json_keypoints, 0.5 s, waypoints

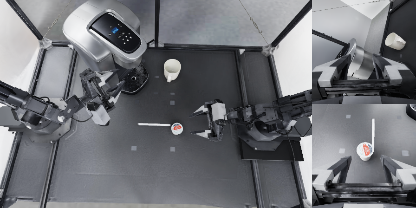R -15 -154 106, -5 84 -54, 100 6 0, 59. L 87 121 291, 71 -70 -11, -42 -29 -86, 44. Camera -216 -1 866, 35 0 -94, 3 -100 2
{"right": {"points": [-9.3, -255.2, 170.4, -54.7, -156.8, 105.6, 24.0, -151.9, 105.8]}, "left": {"points": [1.5, 204.4, 305.1, 73.3, 111.8, 263.9, 100.1, 130.1, 318.9]}}

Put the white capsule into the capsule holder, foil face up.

{"right": {"points": [-9.5, -254.7, 170.8, -54.8, -156.3, 105.9, 23.9, -151.4, 106.1]}, "left": {"points": [4.3, 185.2, 302.0, 90.9, 102.9, 268.9, 107.1, 120.5, 327.1]}}
